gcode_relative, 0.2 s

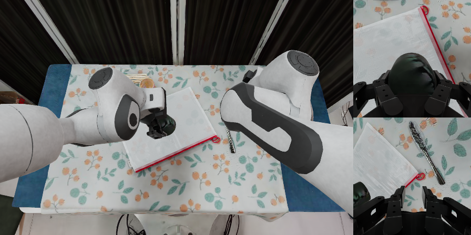R 481 -137 172, 1 23 -97, -39 -90 -21, 30. L 491 86 97, -1 -40 -92, -100 -7 4, 68. Camera 200 31 873, 38 1 -93, 2 -100 0

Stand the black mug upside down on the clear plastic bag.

T1 G91 G1 X2.8 Y-6.6 Z-1.4 A-6.1 B1.0 C-1.5 S29.6
T2 G91 G1 X2.9 Y0.3 Z-14.3 A9.0 B0.7 C0.2 S27.8
